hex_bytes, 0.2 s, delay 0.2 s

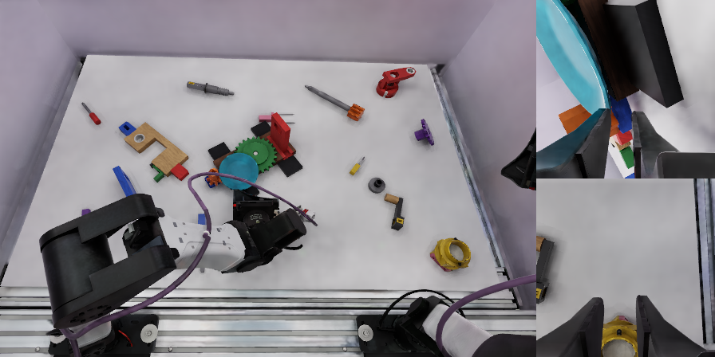R 453 456 261, 5 70 71, 100 -1 -7, 18. L -47 671 297, -7 50 86, -3 86 -50, 14. Camera 704, 3 89 46, 100 -3 0

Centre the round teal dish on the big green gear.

800800800800800800C7E7FC7FE8067FD7F9802D98
